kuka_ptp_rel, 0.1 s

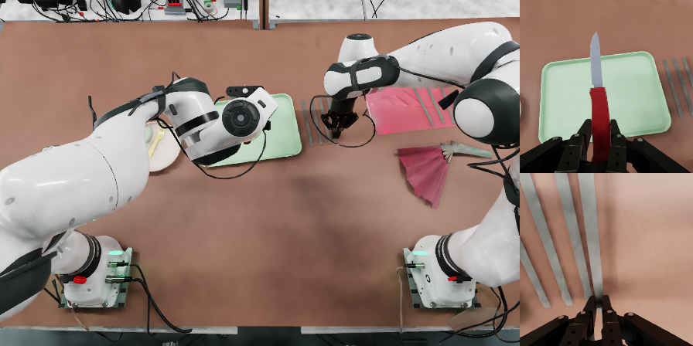R joints 26 31 1 -114 13 126 14, 434 -253 30, -37 1 -93, 8 -100 -4, 11. L joints -134 22 76 -130 5 148 -66, 361 56 217, 46 1 -89, 0 -100 -1, 27. Camera -97 12 1028, 36 1 -93, 0 -100 -1

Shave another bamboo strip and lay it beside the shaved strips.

R: PTP_REL {A1 0.12, A2 0.03, A3 -0.08, A4 -0.09, A5 -0.13, A6 0.23, A7 0.02}
R: GRIP(0.0)
L: GRIP(0.0)
